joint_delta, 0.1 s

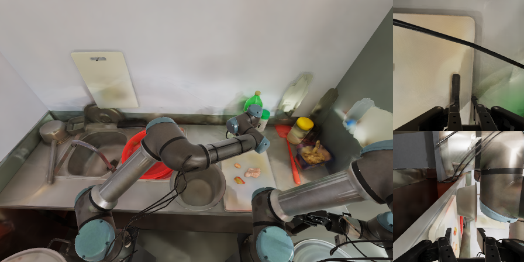R joints -7 -61 119 -66 -80 -89, 155 -494 84, 29 95 -14, 3 14 99, 46. L joints 33 -33 51 -108 -90 30, 565 -316 23, 0 0 -100, 100 6 0, 21. Camera -111 -42 928, 66 2 -75, 3 -100 1

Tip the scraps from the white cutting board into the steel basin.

R478542476510495498499 L486498503498500487479
